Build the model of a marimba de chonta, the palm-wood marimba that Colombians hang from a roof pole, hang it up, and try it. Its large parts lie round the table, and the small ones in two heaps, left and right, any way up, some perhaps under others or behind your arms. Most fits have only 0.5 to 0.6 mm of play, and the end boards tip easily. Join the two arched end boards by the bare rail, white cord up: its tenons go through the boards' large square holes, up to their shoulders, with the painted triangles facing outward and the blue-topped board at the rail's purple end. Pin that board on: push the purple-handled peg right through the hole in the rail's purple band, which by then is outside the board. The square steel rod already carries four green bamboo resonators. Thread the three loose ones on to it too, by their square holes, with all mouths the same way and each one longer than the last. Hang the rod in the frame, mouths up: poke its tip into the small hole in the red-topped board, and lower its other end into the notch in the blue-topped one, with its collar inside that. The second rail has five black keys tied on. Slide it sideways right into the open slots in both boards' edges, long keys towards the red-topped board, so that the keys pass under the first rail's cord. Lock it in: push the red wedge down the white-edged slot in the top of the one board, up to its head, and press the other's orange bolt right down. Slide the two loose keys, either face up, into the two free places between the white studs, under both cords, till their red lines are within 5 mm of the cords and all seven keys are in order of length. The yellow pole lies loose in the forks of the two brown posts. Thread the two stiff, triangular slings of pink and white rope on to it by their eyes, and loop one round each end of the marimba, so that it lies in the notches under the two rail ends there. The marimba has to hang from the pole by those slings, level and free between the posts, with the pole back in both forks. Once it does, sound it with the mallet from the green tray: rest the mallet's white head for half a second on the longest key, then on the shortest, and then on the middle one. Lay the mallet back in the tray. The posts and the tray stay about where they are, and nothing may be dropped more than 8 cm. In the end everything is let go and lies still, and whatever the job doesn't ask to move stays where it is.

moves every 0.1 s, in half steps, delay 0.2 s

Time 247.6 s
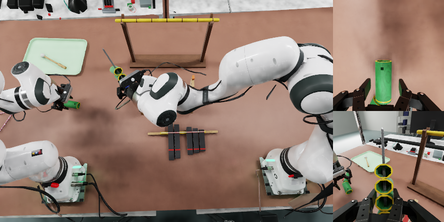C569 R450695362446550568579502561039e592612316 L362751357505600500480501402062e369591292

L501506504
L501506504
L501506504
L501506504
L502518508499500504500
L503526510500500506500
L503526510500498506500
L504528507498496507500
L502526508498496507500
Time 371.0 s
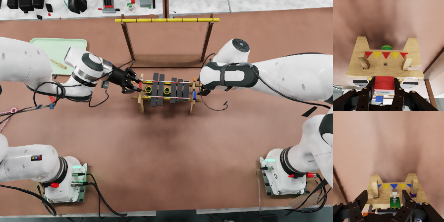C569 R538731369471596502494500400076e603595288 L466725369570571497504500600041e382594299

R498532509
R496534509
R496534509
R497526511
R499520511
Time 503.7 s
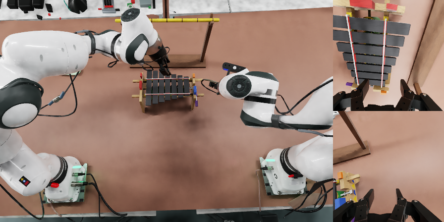C569 R571713365515588544593501465063e631587271 L494709384530595502489501599068e400600302

R640504582498548501500 L300498473498488538500
R639508587500548500500 L301502477497490536500
R638512589500548500500 L300502480495490536500
R636514596502550499500 L300502482495490536500
R639516591501552498500 L301502485495490535500
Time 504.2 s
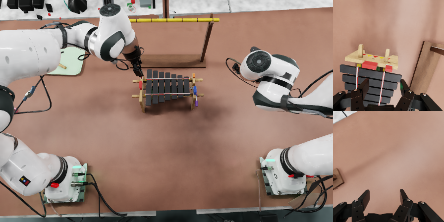C569 R600714379528589537578501438067e632587273 L459709383509600500483501599068e391593294

R643520584501554496500 L304504487495490535500
R650522563500556494500 L306510486495488535500
R655522545502558491500 L308514488495488535500
R660522525504560491500 L311516489495488535500
R662520510503560489500 L311518491495486535500
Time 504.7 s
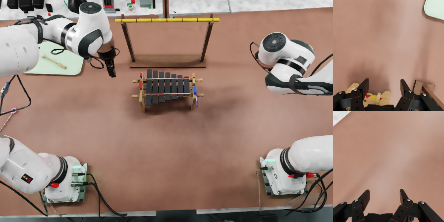C569 R633718391543587524549500413067e632587284 L421713384488599494476502597068e383591291

R665520503503560489500 L312518493495486535500
R666520501503560487500 L314520492493486535500
R666520501503560487500 L314522494492486533500
R666522501503560487500 L317526498493486535500
R666526494502560485500 L317530496491486536500
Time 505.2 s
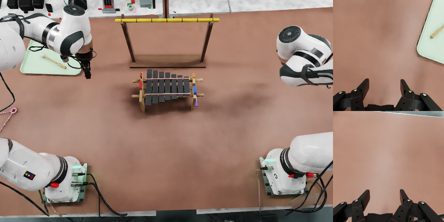C569 R662721388554584508516500401067e635588292 L391717385472595489469502595068e380592293

R667528488500560485500 L319534491489486536500
R661532469498560484500 L321538482487484537500
R657534451497560482500 L322540478485484537500
R645536430495558481500 L322540471486482539500
R634538414492556479500 L324538469484482540500
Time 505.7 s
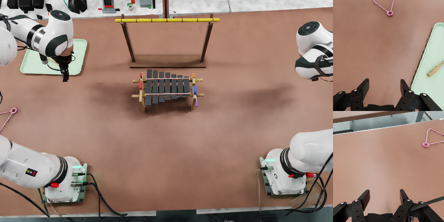C569 R693725381559579486477500403067e641591302 L358724382457588479459502591068e377594300

R625536402490554480500 L324536469484482540500
R623536396490554478500 L324536469484484540500
R620536393490552478500 L325538465482484540500
R620538391488552478500 L326538460481484538500
R613542391487546481500e537544569 L336540451481484538500
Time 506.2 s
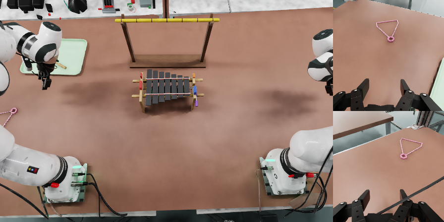C569 R716732359558571460444499417067e648595311 L326733374445576464448503586068e376600311

R608544392487544481500e538550571 L343540447483486536500
R593546400487538483500 L360540443484490533500
R579546410488532485500 L375538443486492531500
R565544425488526487500 L393534448488494526500
R558540432491524488500 L404530453492496523500
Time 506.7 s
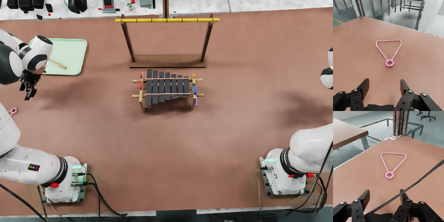C569 R734740336550563440423500436067e656602319 L299742362438561450439503579068e373609323

R551534445493520489500 L417524462493498519500
R547530452494518491500 L427518468495500518500
R534520474497512495500e507532535 L446508484495502514500
R525512491499506496500e500524529 L464502495499504511500
R513506503 L474496505501504510500
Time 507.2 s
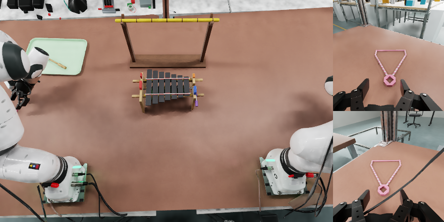C569 R742746324545557431416500445067e661607325 L287748352437553443435503576068e371616330

R505502509 L479492508500506508500
R503502510 L479490508500506508500
R502502508 L481492505500506508500
R502504506 L484494502502504506500
R501504504 L490498501
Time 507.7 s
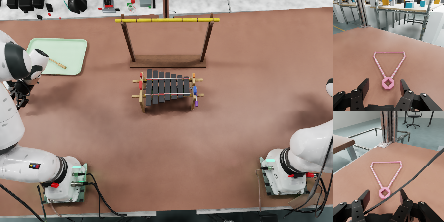C569 R744746324546557431416501446067e661609327 L285747353435551444436502577068e371617331

R502504501 L496500499
hold
hold
hold
hold
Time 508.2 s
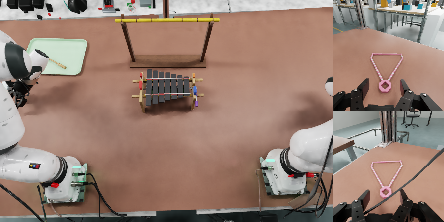C569 R744747324545556431415502447067e660610329 L284747353433550445436500577068e371617331

hold
R509512489498498501500 L494518491
R517524479 L488534485499500502500
R520528476 L487538481
R522532475 L487538481
R521532480e507530527 L488532487
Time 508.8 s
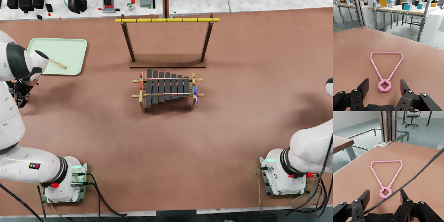C569 R745749323545556430415501447067e661611330 L283750352433550445437500577068e371619333

R522530484e503528526 L487524491e509524518
R519524487 L488518495e510520514
R512518491 L491512498
R509516494 L498512499
R507514494 L501512498
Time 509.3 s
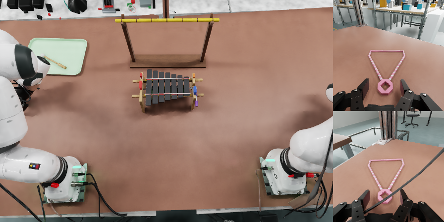C569 R748754319544557431415501447067e662615333 L280755350432549446437500578068e372623336

R505510497e489516520 L502510499
R507512494e485520523 L499512498e520520513
R506514492 L499514498e521522515
R502512493 L501512498
R500508494 L506508498
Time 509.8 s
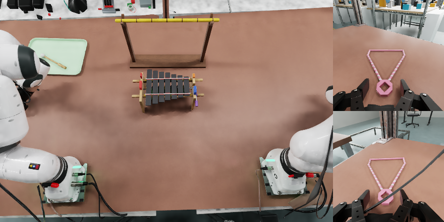C569 R749756318545556431416502446067e662618336 L279757349432549446438499578068e372624337

R499504496 L508506498
L508504500499494498500
L508504500499494498500
L508504500499494496500
L507502502
